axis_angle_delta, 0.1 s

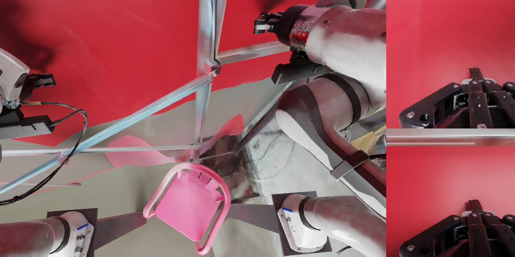R 489 -213 1893, 82 17 -55, -20 98 0, 0. L 409 364 1794, 68 6 -73, -8 100 0, 0. Camera 72 6 2260, 34 -6 -94, -7 -100 4

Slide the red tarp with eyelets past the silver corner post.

right position: 0.6 0.1 0.1; rotation: 0.31 -0.86 -0.40 0.3
left position: 0.6 0.1 0.1; rotation: 0.72 -0.69 -0.09 0.2
